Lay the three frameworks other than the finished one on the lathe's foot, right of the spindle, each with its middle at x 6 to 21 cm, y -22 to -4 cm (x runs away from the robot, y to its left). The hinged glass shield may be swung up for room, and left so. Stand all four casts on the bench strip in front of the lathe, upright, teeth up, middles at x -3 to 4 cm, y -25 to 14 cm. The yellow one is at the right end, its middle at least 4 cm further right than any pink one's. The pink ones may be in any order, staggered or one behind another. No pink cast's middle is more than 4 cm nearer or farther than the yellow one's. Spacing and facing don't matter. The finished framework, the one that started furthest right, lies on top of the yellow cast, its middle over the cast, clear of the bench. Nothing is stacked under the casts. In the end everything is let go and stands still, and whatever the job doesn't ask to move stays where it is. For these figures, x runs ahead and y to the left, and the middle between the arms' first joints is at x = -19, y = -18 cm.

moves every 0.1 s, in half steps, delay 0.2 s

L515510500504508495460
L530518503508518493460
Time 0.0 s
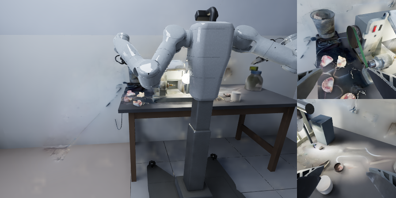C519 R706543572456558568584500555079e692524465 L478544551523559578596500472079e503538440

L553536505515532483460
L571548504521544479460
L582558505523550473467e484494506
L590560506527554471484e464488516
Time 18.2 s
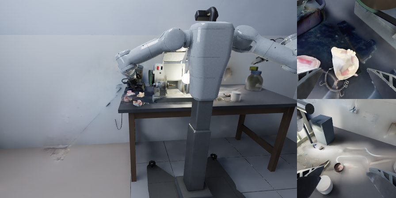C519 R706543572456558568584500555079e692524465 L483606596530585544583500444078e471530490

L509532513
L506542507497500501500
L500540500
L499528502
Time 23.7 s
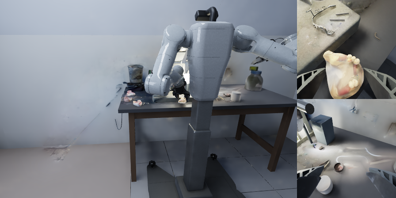C519 R706543572456558568584500555079e692524465 L568612544534587537573501431065e514552448

L500514500500500500516e519500491
L498506499500500500516e517500492
L497504497498498499514
hold
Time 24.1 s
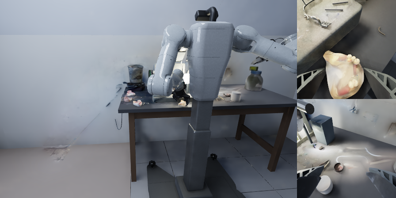C519 R706543572456558568584500555079e692524465 L568616544534587537573501431071e516552447

hold
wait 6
L500482500
L500464500
L488448503505504498500
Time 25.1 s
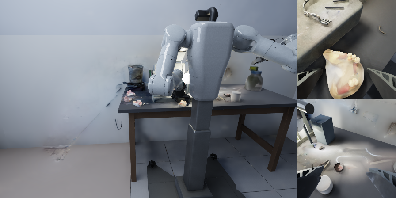C519 R706543572456558568584500555079e692524465 L568615543534587536573499432078e517552446

L477440502506506496500e487484485
L448458498507510494500e488468470
L428478498511512490500
L402492492511514490500
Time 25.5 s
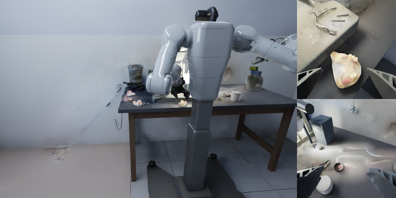C519 R706543572456558568584500555079e692524465 L565606543538585536571499429078e514549444

L394496490510514492500
L376498497511510494500
L366496499510506492500
L357498509506496496500
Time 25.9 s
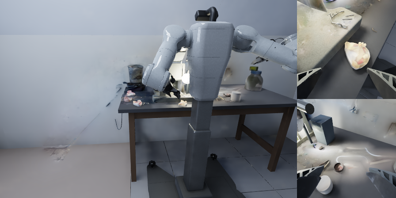C519 R706543572456558568584500555079e692524465 L546602542553576539561498421078e509541439

L357500517504488500500
L364498527504480502500
L364500532501474503500
L367500535498470504500
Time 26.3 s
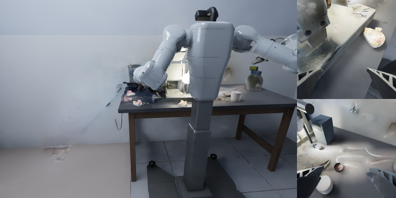C519 R706543572456558568584500555079e692524465 L519601544552572545566499425078e505539440

L368500538498468504500
L370498539498468504500
L370500539498468504500
L370498539498468504500
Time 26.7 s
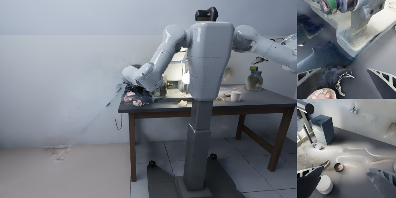C519 R706543572456558568584500555079e692524465 L493602551540574554581498442078e501542445

L370498539498468504500
L382496536498470504500
L394496533498474504500
L423496524499482502500
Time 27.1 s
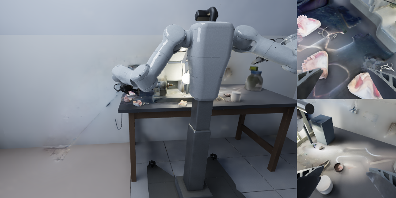C519 R706543572456558568584500555079e692524465 L470602557527576559591499459078e496545452

L448498518499488502500
L476498509499494502500
L493498506
hold
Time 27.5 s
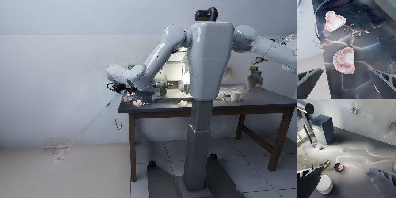C519 R706543572456558568584500555079e692524465 L456601561519577561595500470078e492545458

hold
L502508519
L508516535
L517530550
L520542558
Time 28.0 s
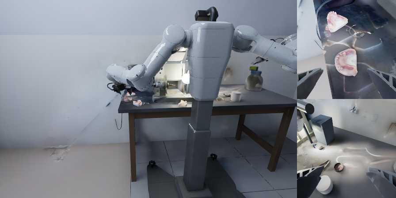C519 R706543572456558568584500555079e692524465 L456603564518577561596500471078e491547461

L515548538
L506552516
L501544503
L502530501
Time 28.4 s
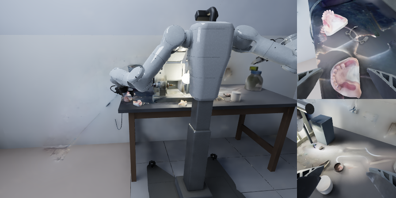C519 R706543572456558568584500555079e692524465 L459612571518577561596501470078e491550466

L501512503503500499460
L501504503503500499460
L499502502500500500460
L499500502500500500460
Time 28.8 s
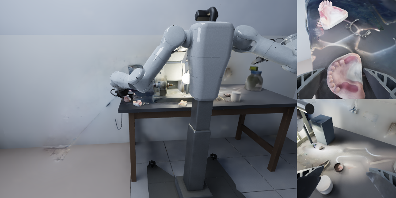C519 R706543572456558568584500555079e692524465 L459616571519577561596500470059e492551467

L500500500500500500460
L500500500500500500460
L499476502
L500452500
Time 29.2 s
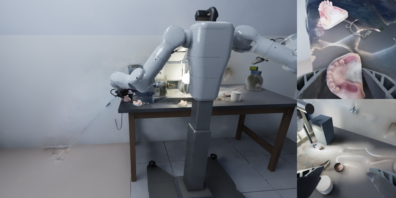C519 R706543572456558568584500555079e692524465 L459616572519577561596500471059e491551467

L499438502
L499442502
L499464502
L497486501
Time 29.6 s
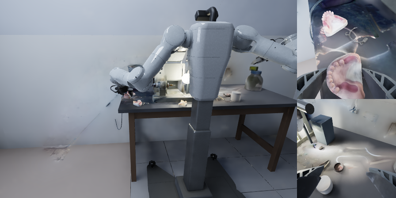C519 R706543572456558568584500555079e692524465 L459607572519577561596500471059e491549466

hold
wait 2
L518498491500504500490
L537496482500506500490
L572496468500514500490
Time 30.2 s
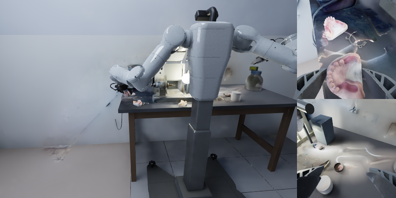C519 R706543572456558568584500555079e692524465 L460604571519577561595500470059e491548463

L598494455500518500490
L616492446500522500490
L622490442500524500490
L624490441500524500490
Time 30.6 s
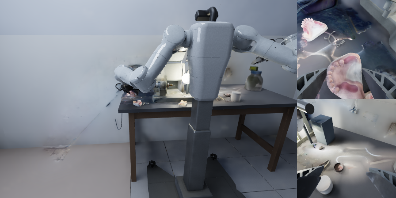C519 R706543572456558568584500555079e692524465 L478603563527577559591500459059e497547454

L627492440500524500490
L630492439500524500490
L630492439500524500490
L632494444500522500490
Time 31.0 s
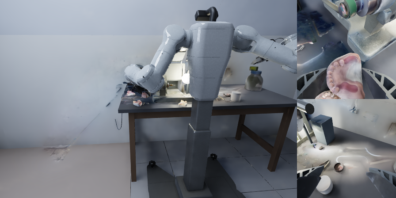C519 R706543572456558568584500555079e692524465 L503601551536577553583501444059e506542442

L634498450498520499490
L638506469499516497490
L638516487499510497490
L614528498500504496490
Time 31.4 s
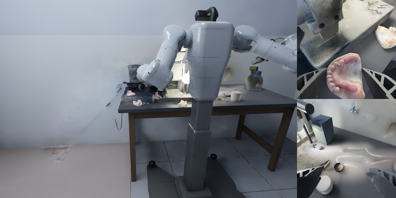C519 R706543572456558568584500555079e692524465 L526601543541577548575501434059e513537434

L589534504
L547548504e503518512
L522556501e499516513
L505548498
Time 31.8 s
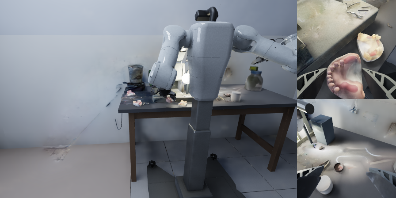C519 R706543572456558568584500555079e692524465 L545608542543577547574501432059e517539434

L502532501
L501514503502500501521
L502504501500500500521
L503502499500500500517
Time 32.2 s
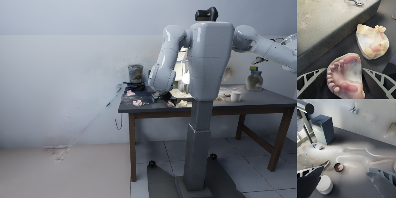C519 R706543572456558568584500555079e692524465 L546616542544577547573500432062e517541436

L502500501
hold
hold
hold
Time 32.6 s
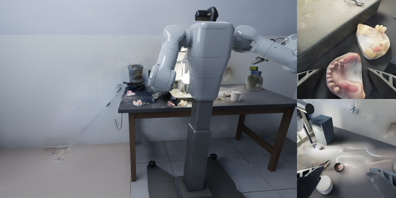C519 R706543572456558568584500555079e692524465 L546616542544577547573500432078e517541435

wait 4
L500482500
L500462500
L477440498500494500500
L453430496500488500500
L411446501502478501460
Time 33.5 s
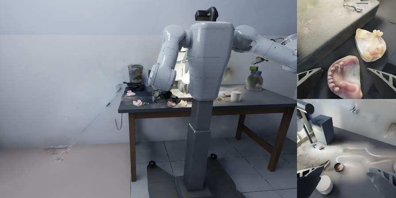C519 R706543572456558568584500555079e692524465 L546611542544577547574500432078e517539434

L380464506504468500460
L367484529504464502460
L371496550504464502479
L380500572506464501492
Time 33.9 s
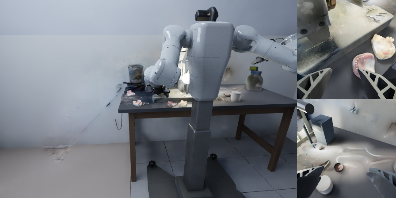C519 R706543572456558568584500555079e692524465 L525602544534575556586500449034e520538433

L386504579504464500500
L391504584504466500500
L390504585506466501500
L391504584504466500500
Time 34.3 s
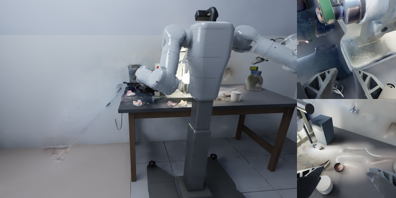C519 R706543572456558568584500555079e692524465 L502603559518574565596501473026e519549443

L391504584505466498500
L399500579507470499500
L410502571505472498500
L434500551503480499500
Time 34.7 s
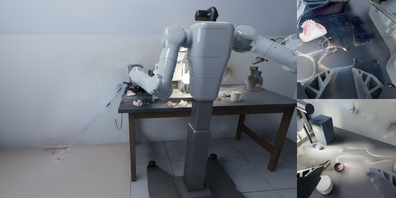C519 R706543572456558568584500555079e692524465 L482605573504572569600501494026e516558456

L457498535503488499500
L479498517500494500500
L492498507
L498498504
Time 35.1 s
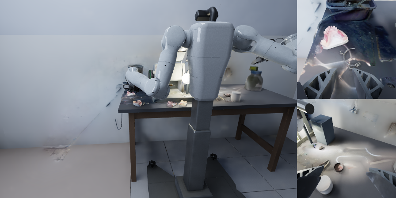C519 R706543572456558568584500555079e692524465 L471605582495571570600500506026e514563467

hold
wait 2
L499506513500498500500
L497516525
L499528546501494498500
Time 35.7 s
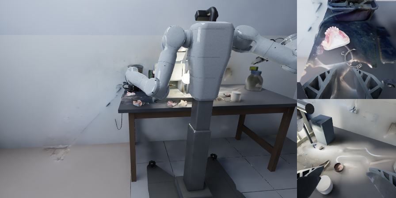C519 R706543572456558568584500555079e692524465 L470605583495571570600500507026e513563469

L497536558502492501500
L504534548
L504534530501498498500
L500528513
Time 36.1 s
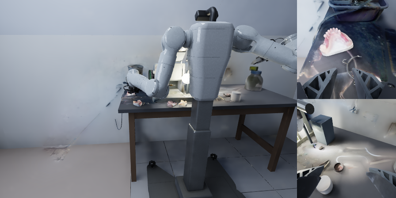C519 R706543572456558568584500555079e692524465 L469611591491571570599501511026e514566476

L503522503
L502514501500500500489
L502510501500500500489
L504504502501500498480
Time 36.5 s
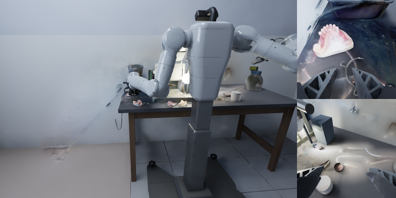C519 R706543572456558568584500555079e692524465 L469616594491571570599501512024e515566479

L503504499501500498485
hold
L501502498
L502502496
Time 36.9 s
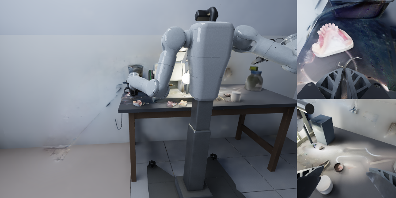C519 R706543572456558568584500555079e692524465 L469616594491570571599501512003e515567479

L503502497
L501482498
L501460498
L498446504
L497444503
L497466501
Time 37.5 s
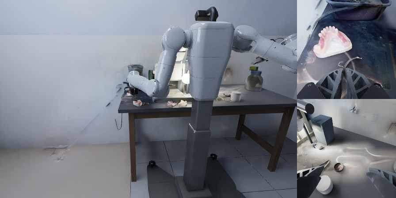C519 R706543572456558568584500555079e692524465 L469612593492571570599500512003e515566479

L497486503
hold
hold
L499496502
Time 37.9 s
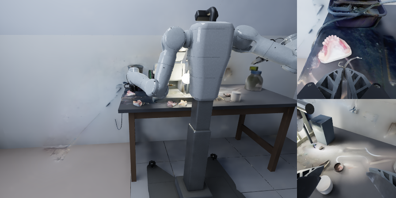C519 R706543572456558568584500555079e692524465 L469607594491571570599500512003e513566478

L499496502
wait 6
L513498486500508500499
L527496471500518500499
L546498444497534501499
L561496425497546501499
L573498408497556503499
L579498400497562501499
